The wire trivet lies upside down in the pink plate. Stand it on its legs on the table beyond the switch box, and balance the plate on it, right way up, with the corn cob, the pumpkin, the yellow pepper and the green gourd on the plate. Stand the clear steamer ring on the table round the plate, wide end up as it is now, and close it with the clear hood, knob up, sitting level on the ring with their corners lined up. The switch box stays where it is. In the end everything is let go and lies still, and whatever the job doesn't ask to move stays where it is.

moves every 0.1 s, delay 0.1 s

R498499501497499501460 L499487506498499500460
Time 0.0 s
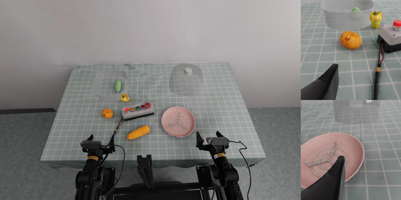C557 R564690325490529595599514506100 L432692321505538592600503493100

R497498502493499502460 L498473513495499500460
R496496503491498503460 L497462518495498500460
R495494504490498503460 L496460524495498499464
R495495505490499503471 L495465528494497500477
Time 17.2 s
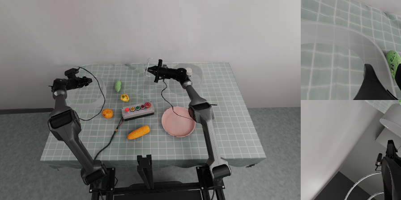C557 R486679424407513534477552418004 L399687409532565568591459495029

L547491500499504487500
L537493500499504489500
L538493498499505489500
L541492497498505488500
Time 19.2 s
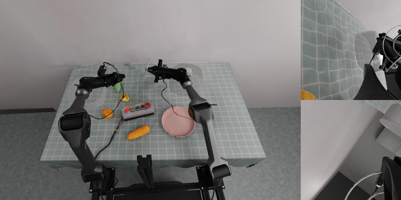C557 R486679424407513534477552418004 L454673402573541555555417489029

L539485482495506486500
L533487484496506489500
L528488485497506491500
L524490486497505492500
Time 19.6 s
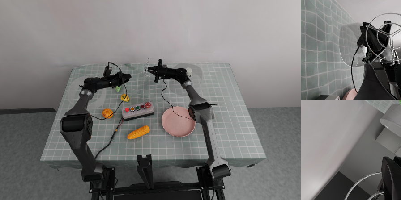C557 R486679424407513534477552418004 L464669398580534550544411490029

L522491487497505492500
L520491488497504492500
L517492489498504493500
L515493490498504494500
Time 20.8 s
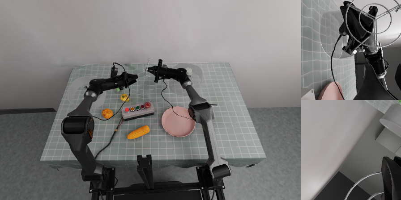C557 R486679424407513534477552418004 L473665393585526545533406493029

L505498495
L504498496
L504498496
L503499498
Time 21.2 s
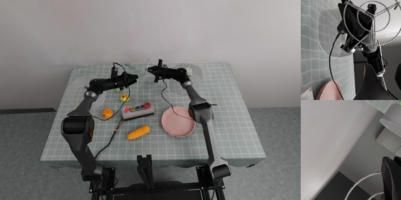C557 R486679424407513534477552418004 L474665392587525543531405493029

hold
hold
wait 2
L512503506
L521505510
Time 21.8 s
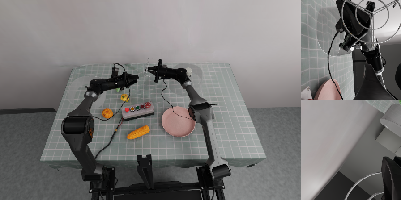C557 R486679424407513534477552418004 L475664392587525542531405492029

L525506513
L521508515
L516507515500497501500
L512506514500497501500
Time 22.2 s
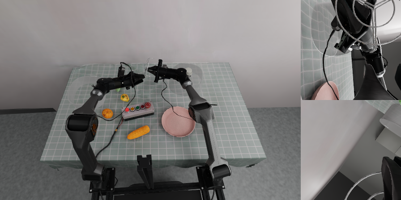C557 R486679424407513534477552418004 L483666394588525541530405491029

L509505512500497501500
L507505511
L506505510
L506504509
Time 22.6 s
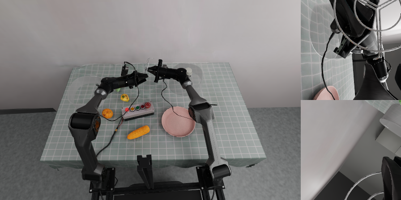C557 R486679424407513534477552418004 L487667396587525542531405491029

L506504509
L506504509
L503503508
L501502507
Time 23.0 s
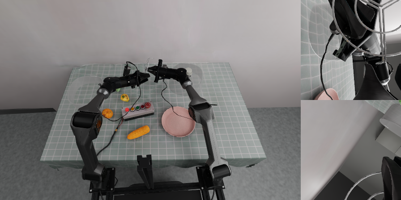C557 R486679424407513534477552418004 L490668398587525542531405491029

L499502506
L498502505
L498502505
L498502505
L499502504
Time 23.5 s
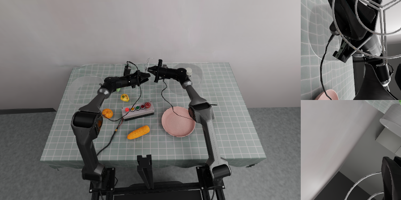C557 R486679424407513534477552418004 L490668398587525542531405491029

L499501503
hold
hold
hold
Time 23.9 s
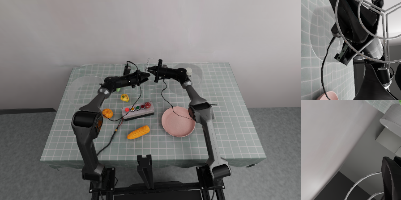C557 R486679424407513534477552418004 L490668399587525543532405492029

hold
L500500500500500500470
L500500500500500500470
L500500500500500500485
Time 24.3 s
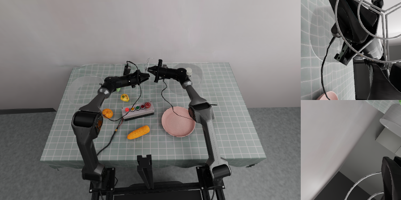C557 R486679424407513534477552418004 L490668399587525543532405492010

hold
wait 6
R500500500500500500516
R500500500500500500516
R500500500500500500511
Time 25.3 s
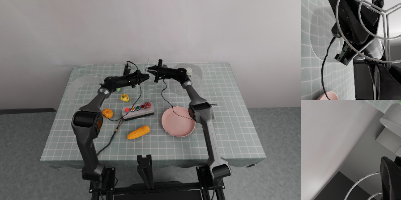C557 R486679424407513534477552418018 L490669399586525543532405492004

hold
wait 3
R514498495
R528496490
R538494487501500499500
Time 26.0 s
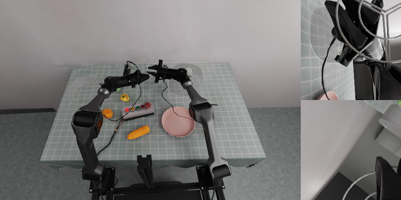C557 R489680422407514534478552417019 L490669399586525543532405492004

R541484489507500497500
R539477490511501494500
R531476490512500493500
R529475489514500490500 L501511499502503507496
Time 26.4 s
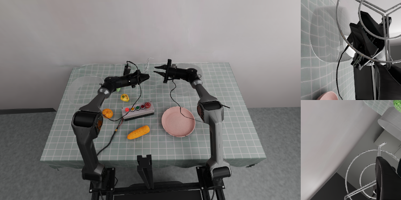C557 R501675420408515537478558422019 L490669399586525543532405492004

R529475489516501487500 L501521498504505513496
R532478487518501484500 L501528498506508519496
R535481487518501482500 L500532498507509522496
R538490483516501480500 L498532499507509522496
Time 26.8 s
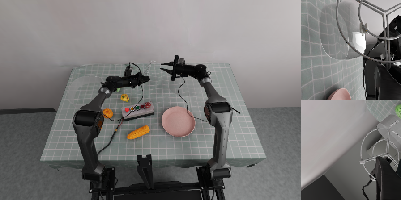C557 R513664416412522541488576436019 L490675399585537538545412486004

R539498480514502479500 L496531499508508522496
R527503485509501484500 L496521500506506515496
R526508484507500485500 L496518501506506514496
R528513481505500484500 L495518502506506514496
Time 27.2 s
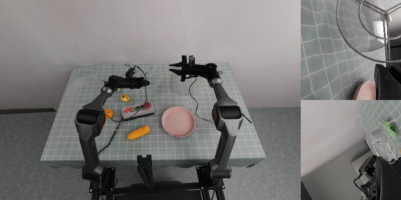C557 R523662410417532545503584446019 L489683398580550534558422477004

R529514480505501484500 L495518502506506514496
R529515478505500484500 L494519502506506514496
R529517475504500483500 L493518502506506515496
R530519473504499483500 L492518503507506515496
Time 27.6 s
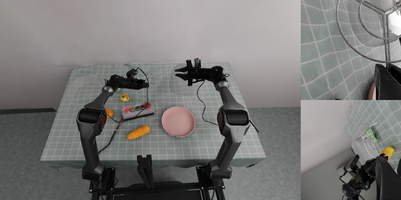C557 R532666401423544546518585450019 L488688398575559531567432469004

R530521472503499483500 L492517504507506515496
R529522471503498483500 L492516505507506514496
R528523469502498484500 L491516505507505514496
R520517478502498488500 L493512504505504511496
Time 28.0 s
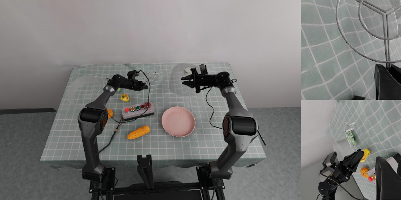C557 R540672391430555545533581453019 L486693398568567530573445460004

R519518478501498488500 L493511505505504511496
R520520475501498487500 L492512505506505512496
R523523470500497486500 L491513506506505513496
R518518478500498489500 L492510505505504510496
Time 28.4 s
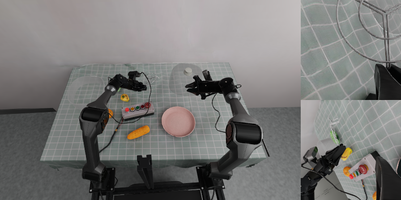C557 R545676383434562543543578454019 L484696399562572530576453455004

R517518477500498490500 L491509506506504510496
R517520473500497489500 L491510507506505511496
R519524468499496488500 L490511508507506513496
R516519476499497490500 L492509507506505511496
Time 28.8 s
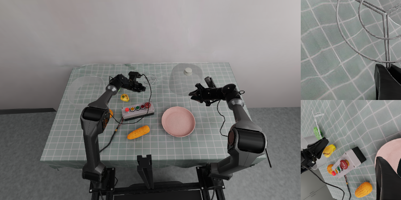C557 R550682373440569540553573455019 L482700400556577530578464449004

R515520476499497490500 L491508507506505511496
R515521472499497490500 L490508508506505511496
R516524467498496489500 L489509509507505512496
R513519475498497491500 L491507508506504510496
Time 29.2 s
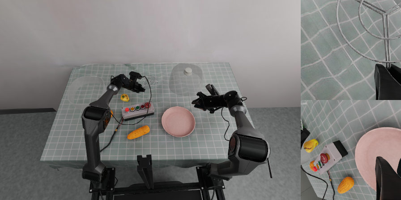C557 R554688364445575537561566457019 L479702401549582531578475443004

R513519475498496491500 L491509508506505510496
R513521471498495491500 L490512509507505511496
R514524468498495491500 L489513510507506512496
R511520474498496492500 L491511509506505511496
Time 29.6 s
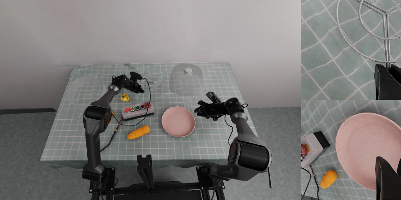C557 R557694352450581531569559459019 L476706403541585533576487437004

R510517478498496493500 L493514507505503508496
R508515481498497494500 L495516507504502506496
R508514482498497494500 L496517506504502504496
R507512484498498495500 L497518503503502504496
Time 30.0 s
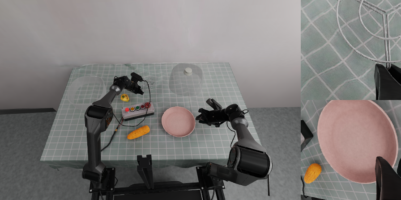C557 R558698346452584527573555460019 L475710405537586534575494434004

R507510488499498496500 L497516502502501503496
R506509490499498496500 L498512502502501503496
R505508492499498496500 L497510502502501503496
R505508492499499497500 L497510502502501503496
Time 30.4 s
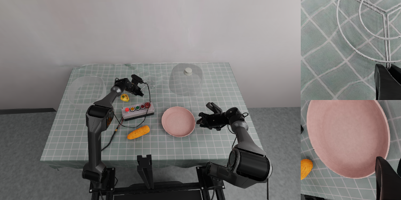C557 R559701341454585524576552462019 L474714406535587535574497433004

R505508492499499497500 L497511501501501503496
R505508492499499497500 L497511501
R505506494499499497500 L498509501
R505505497 L498506501
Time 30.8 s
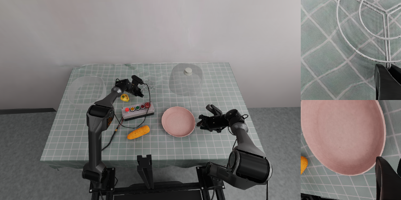C557 R559702339455586523577551462019 L474717406535587535574497433004

R504504499 L498504501
R504503499 L498503501
R503503500 L498502501
R503503500 L499502500
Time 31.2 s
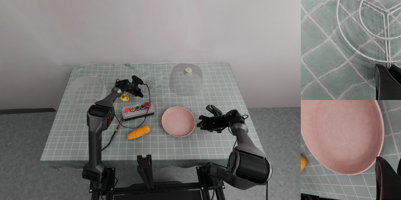C557 R560702339455587523578550462019 L474717406534587535574498433004

R503503500 L499502500
R502502500
R501502500
hold
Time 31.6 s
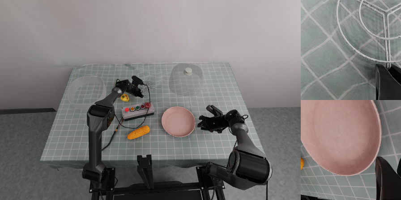C557 R561703339456587523578549462019 L474718406533587535574499433004

hold
hold
L500500500500500500526
L500500500500500500526
L500500500500500500518
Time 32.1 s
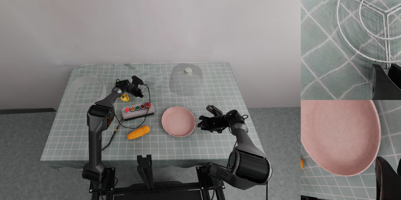C557 R561703339457587523579549462019 L474718406533587536574499433027

hold
hold
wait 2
L496487493
L492474486501501500500
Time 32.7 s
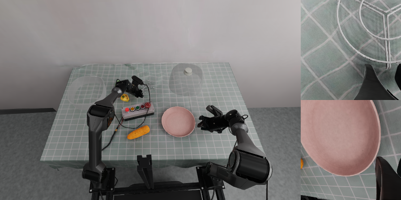C557 R561703339456587523578549462019 L474718406533587535574499433029

L489464482
L493459478502503499500
L496460474503504499500
L499463471503506499500
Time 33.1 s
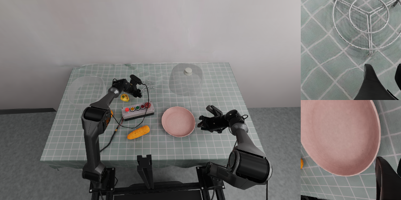C557 R561703339456587523578549462019 L472706399534586537571502430029

L501473478502504499500
L503474476502505498500
L504474470503505498500
L506471464503507497500
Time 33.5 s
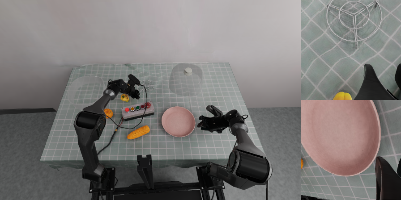C557 R561703339456587523578549462019 L471698391536585538567504426029

L507476473503505497500
L506479472503505497500
L505480466503506498500
L504478461503507498500
